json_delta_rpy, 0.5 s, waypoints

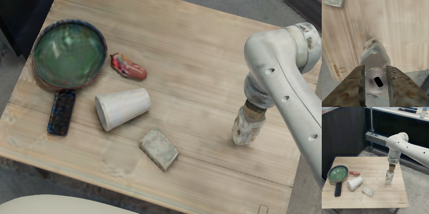R 566 -158 228, 0 0 -100, 98 -20 0, 32. Camera 128 -57 1289, 34 9 -94, 26 -96 0

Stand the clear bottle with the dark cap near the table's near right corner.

{"arm": {"position": {"x": -121.8, "y": -56.7, "z": -8.2}, "rotation": {"roll": 0.0, "pitch": -0.1, "yaw": -0.2}, "grip": 0.00}}
